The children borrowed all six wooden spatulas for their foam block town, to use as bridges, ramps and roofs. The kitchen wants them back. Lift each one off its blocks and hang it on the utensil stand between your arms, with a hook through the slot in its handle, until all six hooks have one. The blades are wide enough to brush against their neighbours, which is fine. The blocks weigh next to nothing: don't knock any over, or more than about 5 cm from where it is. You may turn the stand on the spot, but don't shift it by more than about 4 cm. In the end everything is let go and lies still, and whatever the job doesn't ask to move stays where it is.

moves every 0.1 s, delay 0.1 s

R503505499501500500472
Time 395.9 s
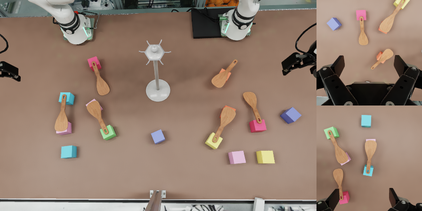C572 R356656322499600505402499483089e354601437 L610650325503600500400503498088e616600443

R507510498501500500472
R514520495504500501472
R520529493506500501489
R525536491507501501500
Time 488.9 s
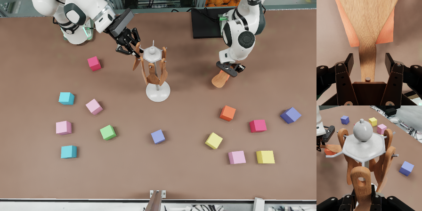C572 R471687370559572464449498414027e343599445 L598760392514598517423500564059e568614465

hold
hold
hold
hold
R501501498 L500500502500500500460
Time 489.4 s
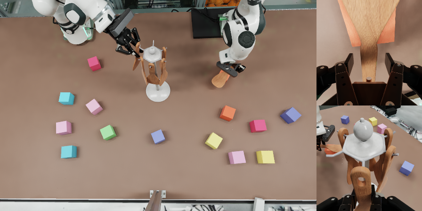C572 R471687370559572464449498414027e343599445 L598759392514598517423500564059e568614466

R503501497 L500500502500500500460
R505501496499500500490 L500501502500500500460
R507502494 L501501502500500500460
R508502493498500499490 L502501502500500500471
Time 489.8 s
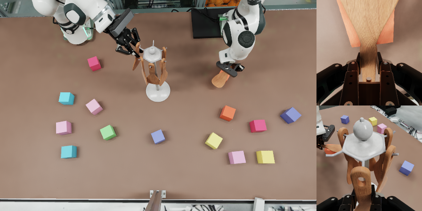C572 R471687370559572464449498414027e343599445 L597759392514598516423500564026e568614466

R510503491 L502501502500500500473
R512505490497500499490 L502501501500500500473e495504502
R513506490497500499490 L501500500500500500473e495504502
R514508490497500499490
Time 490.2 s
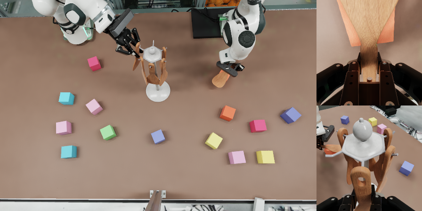C572 R472687369560571463449498414027e344599445 L598760392513598517423500563026e568614466

R513509489497500499490
R512507489497500499490
R511505489
R511503490
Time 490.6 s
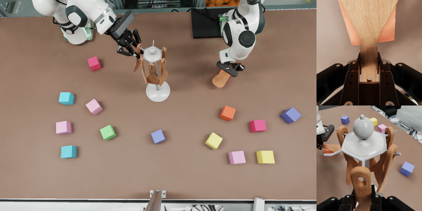C572 R472689369560571463450498414027e346599445 L598759392514598516423500564026e567615467

R510502491
R510502491
R510502491
R510502492
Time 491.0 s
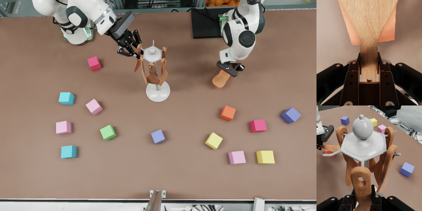C572 R473689368560570463449497414027e348599445 L598759392514598517423500564026e567615467

R508502494
R506501497
R503500499
hold
